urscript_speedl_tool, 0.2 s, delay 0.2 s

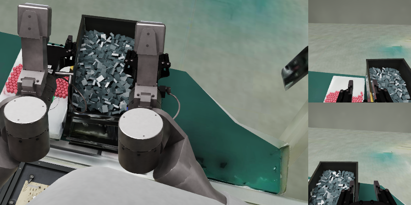R 46 560 542, 4 24 97, 100 0 -5, 39. L -137 556 551, 4 24 97, 100 0 -4, 39. Camera 855, 8 80 59, 99 -10 0

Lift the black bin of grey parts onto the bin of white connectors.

halt
